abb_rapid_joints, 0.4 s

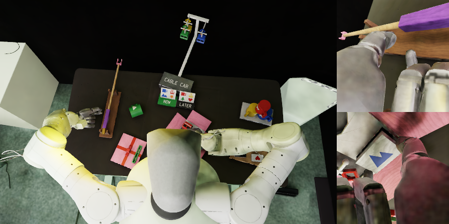R joints 94 -41 -45 113 -126 -2 -14, 293 -75 34, 1 1 -100, -57 -82 -1, 55, tips -37 -64 203, -35 -129 203, -15 -76 100, 4 -80 92, 22 -87 79. L joints 102 -54 -71 64 47 26 -19, 453 394 62, 43 -87 -23, -8 22 -97, 26, tips -33 87 194, -32 120 193, -12 79 98, 5 80 91, 25 86 80. Camera 5 4 1310, 34 2 -94, 4 -100 -1
T_ROB_R: MoveAbsJ [94.2,-40.7,-45.2,113.2,-126.1,-2.0,-13.6], vmax, fine, tool0;
T_ROB_R: g_MoveTo 55.2;
T_ROB_R: Set_thumb [-37.2,-64.3,203.4];
T_ROB_R: Set_index [-35.1,-128.8,203.1];
T_ROB_R: Set_middle [-15.5,-75.7,99.6];
T_ROB_R: Set_ring [3.7,-80.3,92.4];
T_ROB_R: Set_little [22.0,-87.3,79.1];
T_ROB_L: MoveAbsJ [101.6,-53.7,-71.1,63.6,46.9,26.2,-19.5], vmax, fine, tool0;
T_ROB_L: g_MoveTo 26.2;
T_ROB_L: Set_thumb [-33.5,86.8,194.0];
T_ROB_L: Set_index [-31.9,120.0,193.3];
T_ROB_L: Set_middle [-12.3,79.2,97.6];
T_ROB_L: Set_ring [5.3,80.2,91.2];
T_ROB_L: Set_little [24.5,85.6,80.3];

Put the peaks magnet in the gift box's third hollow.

T_ROB_R: MoveAbsJ [93.8,-40.5,-45.3,112.7,-126.3,-2.3,-13.7], vmax, fine, tool0;
T_ROB_R: g_MoveTo 12.7;
T_ROB_R: Set_thumb [-37.2,-64.2,203.4];
T_ROB_L: g_MoveTo 28.4;
T_ROB_L: Set_thumb [-33.1,87.4,193.7];
T_ROB_L: Set_index [-31.7,119.3,193.1];
